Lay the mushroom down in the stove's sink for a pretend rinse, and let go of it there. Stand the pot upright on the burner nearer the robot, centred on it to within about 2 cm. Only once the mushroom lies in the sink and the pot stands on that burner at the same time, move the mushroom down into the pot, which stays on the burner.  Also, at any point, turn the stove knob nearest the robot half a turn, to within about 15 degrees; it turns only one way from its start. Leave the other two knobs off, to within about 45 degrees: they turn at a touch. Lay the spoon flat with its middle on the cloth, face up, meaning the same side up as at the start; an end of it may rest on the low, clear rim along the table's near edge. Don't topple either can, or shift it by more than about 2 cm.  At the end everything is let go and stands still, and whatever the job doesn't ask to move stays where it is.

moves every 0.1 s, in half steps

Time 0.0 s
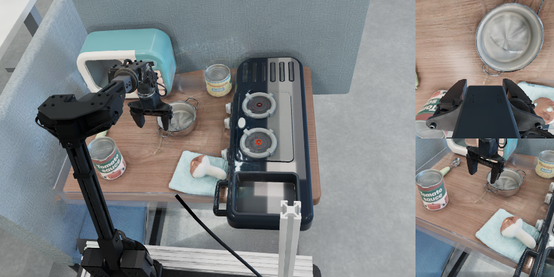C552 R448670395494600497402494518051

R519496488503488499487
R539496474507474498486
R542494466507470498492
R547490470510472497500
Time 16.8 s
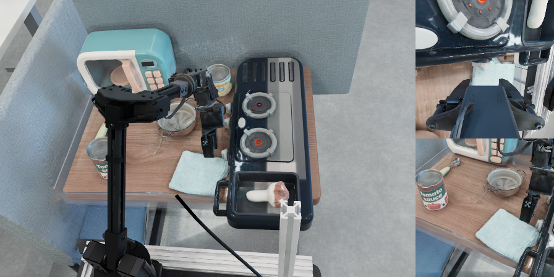C552 R480677378502584446509554584039

R511510500490504503500
R509506499493504502500
R505500498
R505496498
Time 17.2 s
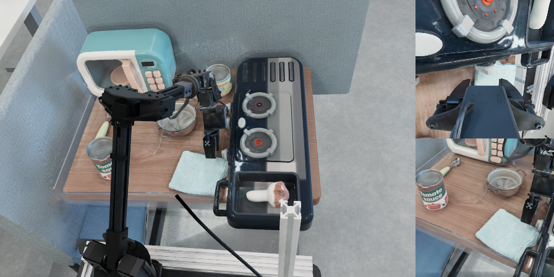C552 R481679378501582443509556582039

R505496498
R505496498
R503496497
R503496499
R503496499
R505496498
R503496497
R503496497
R505496498
R503496499
R503496497
R515500495
R524504494
R520504492
R520502490
R520502492
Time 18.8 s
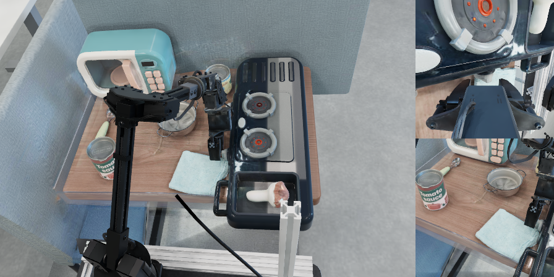C552 R483679377499582443510557581039

R515502493
R515500495
R515500495
R512500496501500498484
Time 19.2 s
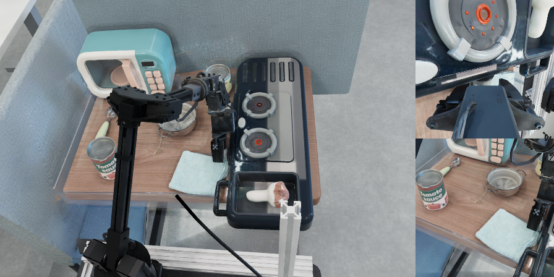C552 R485680376498581442510558581039

R511496500501500498484
R506496500501500498491
R507496498
R507496498508500496500
R507496498516500497500
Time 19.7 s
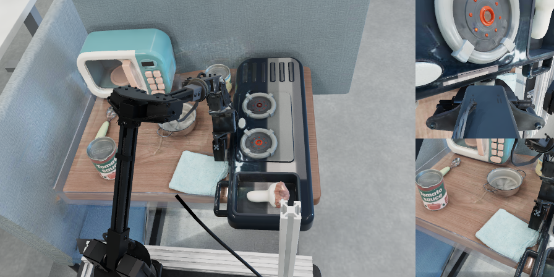C552 R485680376499583444510556582027

R506496500529500496500
R508496503541502493500
R508494501545502493500
R508492501545502493500
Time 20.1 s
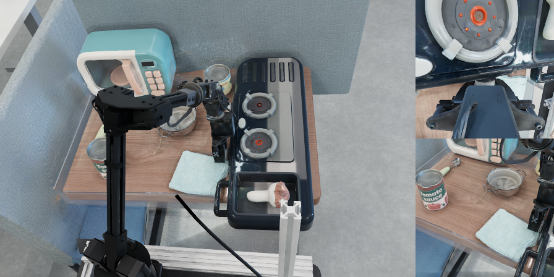C552 R485681376503594467511532594027

R508492501545502493500
R506492500545502493500
R506492500545502493500
R507492498543502494500
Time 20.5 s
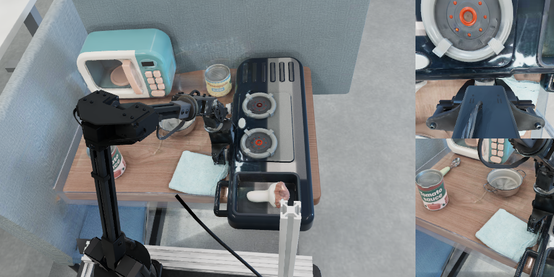C552 R485681377506600497511502599027

R507492498543504494500
R505494498543504494500
R506494496543502494500
R505492498543502494500
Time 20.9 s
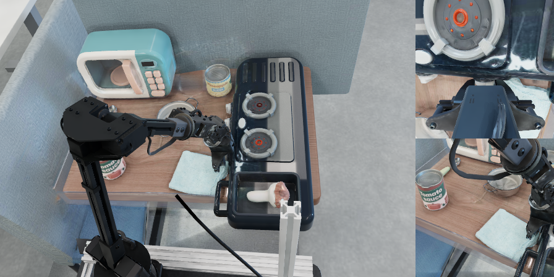C552 R485681377509596528511471595027

R505494498532504494500
R506494496523504495500
R503496497513502498500
R503496497
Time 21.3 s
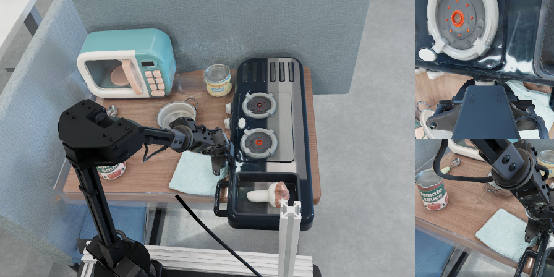C552 R486681378510591541510458590027

R503496499
R503496499
R503496499
R503496499
R503496499
R503496499
R503496499
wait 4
R501498498500502500512
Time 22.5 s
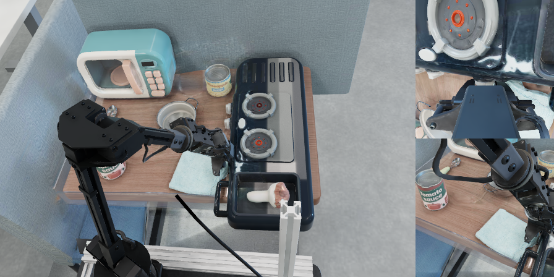C552 R485681377510591541510458590027

R503498499500502500512
R486496503500496500509
R469496508500492500500
R468494507491492501500
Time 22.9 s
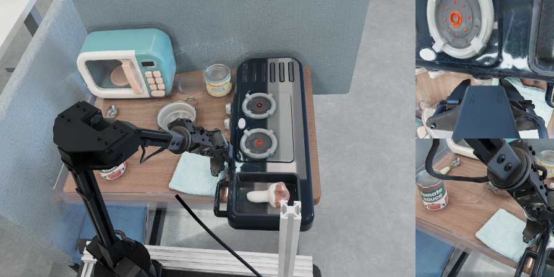C552 R485680376511591540512459590039

R472492507483494500500
R478494509470492502500
R481496510463492504500
R489496513461492503500
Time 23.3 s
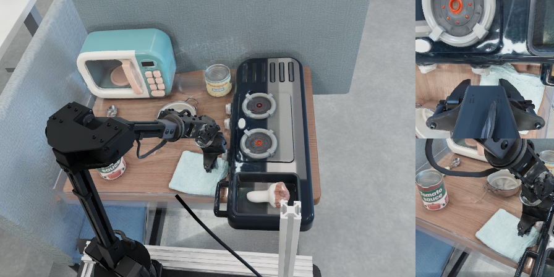C552 R482678376509597521513478597039

R490500511458492504500
R494506511456494503500
R494508511456494503500
R495508509456494505500
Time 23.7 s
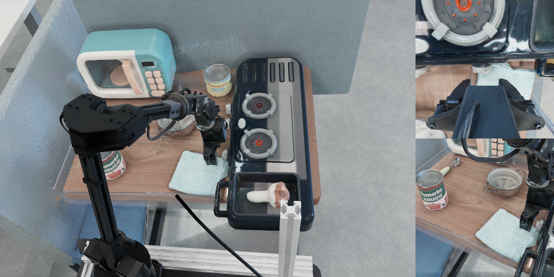C552 R482677376505600491512508599039

R495508509457494506500
R497510509458494504500
R495510507456494503500
R495512507456496503500
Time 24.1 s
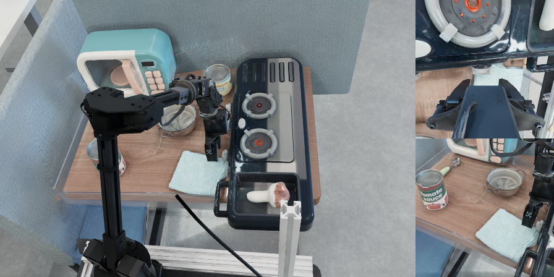C552 R482677376501593464510536593039

R498514506456496503500
R504514501463496502500
R509514499471498502500
R514512497485500501500
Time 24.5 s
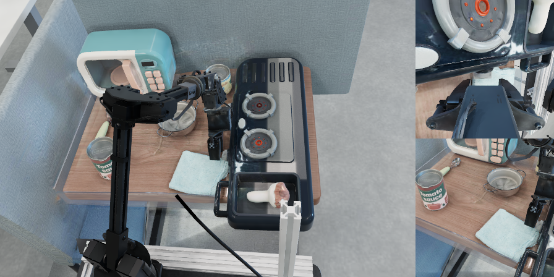C552 R483678376499584446509554584039

R517512493494500500500
R517508493
R512504496
R510506497
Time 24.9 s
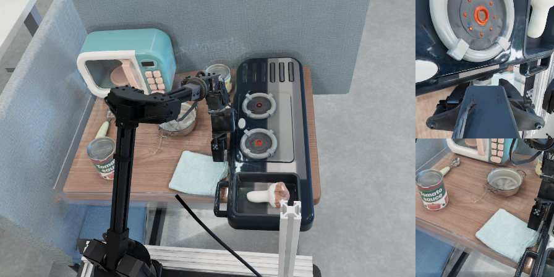C552 R485679375499583444510556582039

R511506498
R509506499496498499485
R504504499496498499485
R502504501498498499491
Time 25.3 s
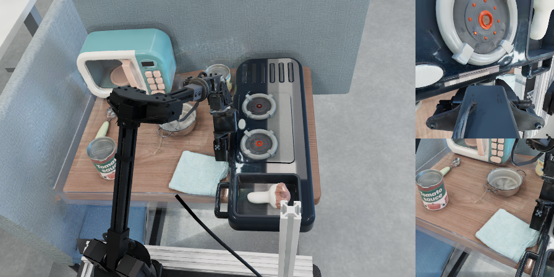C552 R486680376499583444510556582028

R503502499
R503504499507498498500
R502504501514498497500
R501502503529498496506
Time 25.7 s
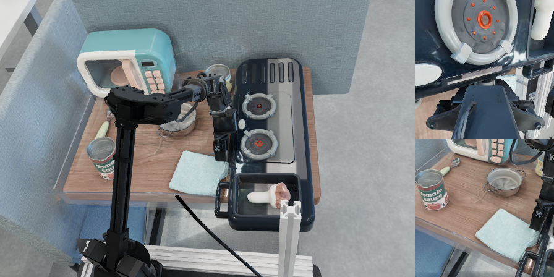C552 R486680376501586449510551585028

R501502503538500495500
R504502501543500494500
R504500501543500494500
R503500503543500494500
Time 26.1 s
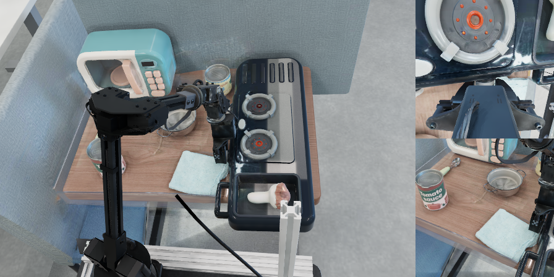C552 R486680376503597476511524596028

R501500503541500493500
R501500503541500493500
R503498503543500494500
R501500503543500494500
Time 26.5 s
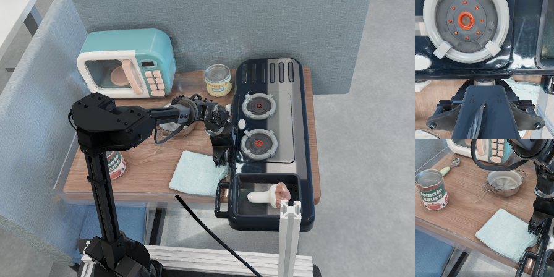C552 R486680376506600501512498599028

R501500503543502494500
R501500503541502493500
R501498503541502493500
R499500502532500494500
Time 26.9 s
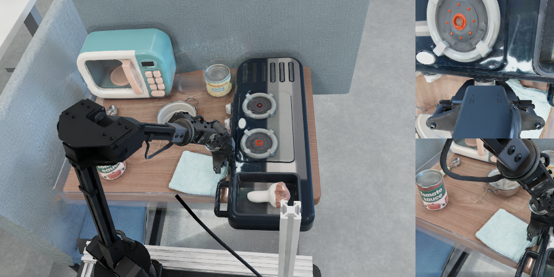C552 R486680377510593534511465593028

R498502499523500495500
R499502502511500498500
hold
hold
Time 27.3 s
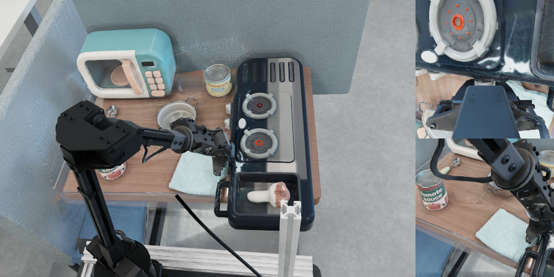C552 R486680377511590541511457590028

R497504501
R497504501
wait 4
R500500500500500500514
R500500500500500500510
R483496505500496500507
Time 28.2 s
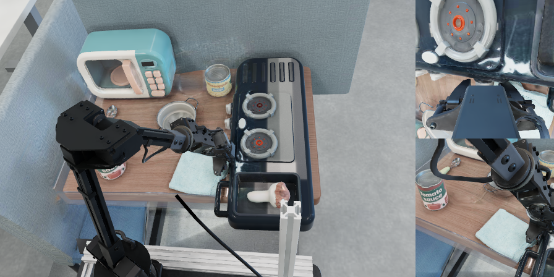C552 R486680377511590542511457590039

R468494507499492502500
R468494506491494501500
R473492505483494500500
R481492506471494502500
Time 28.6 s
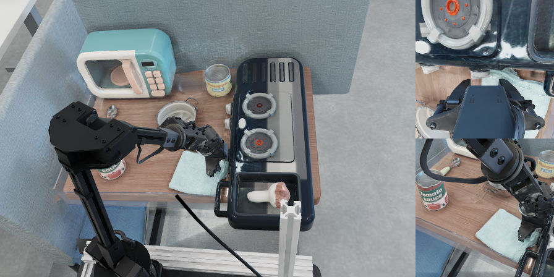C552 R483680376511593535511464592039

R483492505462496505500
R490492509460496505500
R495496509460494505500
R495504507457496506500
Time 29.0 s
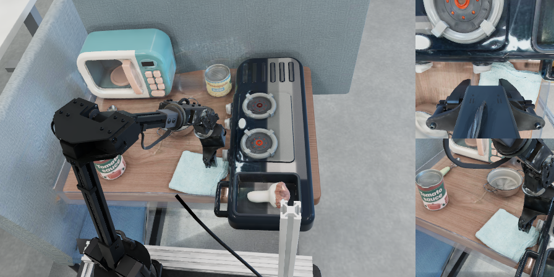C552 R481678376508599510511489599039

R498504506456496503500
R497504508456496503500
R498504506456498503500
R498504506457498506500
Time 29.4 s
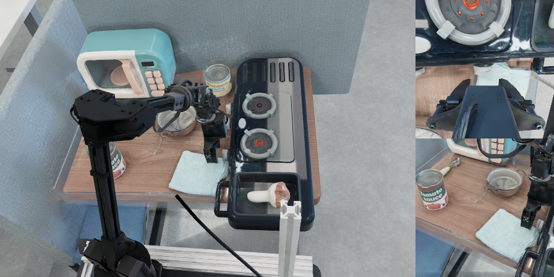C552 R482678377504597477510522597039

R497506503457498506500
R499508502456498503500
R500510500456498503500
R505512498464498504500
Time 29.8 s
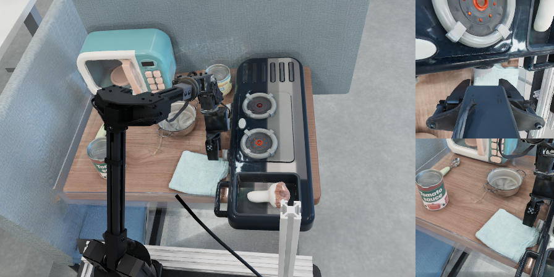C552 R482678377501589454509546588039

R510510495471500502500
R518508492483502500500
R520506492494502500500
R520502490497504501500
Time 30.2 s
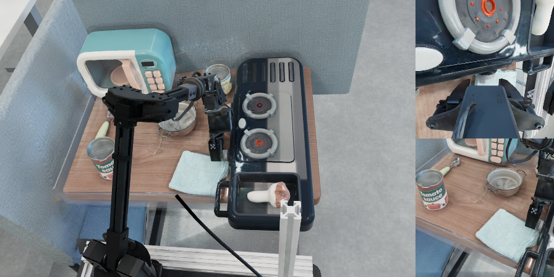C552 R484680376501583444509556583039

R513500492
R513500492
R513500494
R510500495496500499485
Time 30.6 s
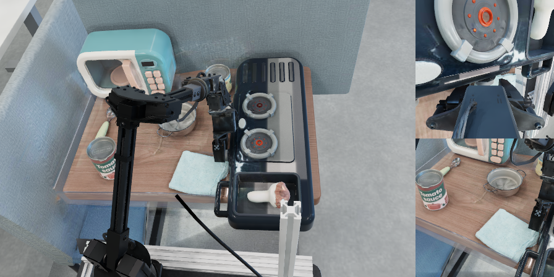C552 R486680376500583444510556583036

R506500496496500499485
R503500497497500501491
R503500497
R503500497506500500500
R503500497513500498500
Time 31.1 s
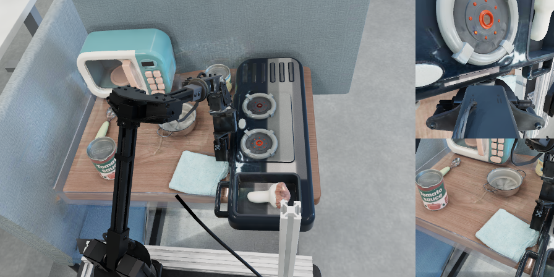C552 R486680376500583444510556583027

R503498499529502496500
R504498499540502495500
R504496499542502496500
R504494499543502494500
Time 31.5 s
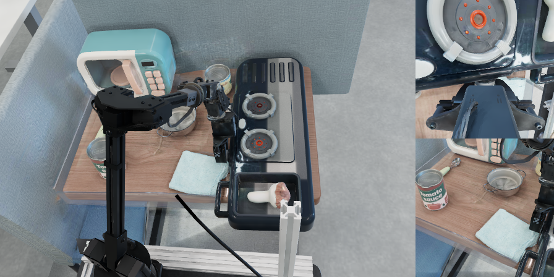C552 R486680376504595468511531594027

R503496499543502494500
R503496499543502494500
R503496499542502496500
R503496499542502496500
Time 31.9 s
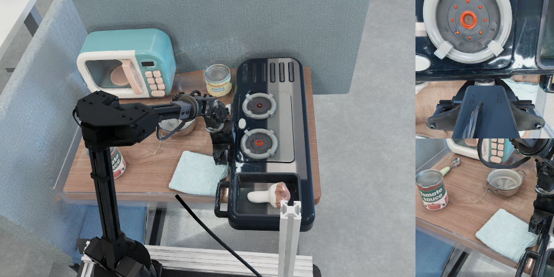C552 R486680376507600498511501599027

R503496499542502496500
R501496498542502496500
R501496498540502495500
R501496498540502495500
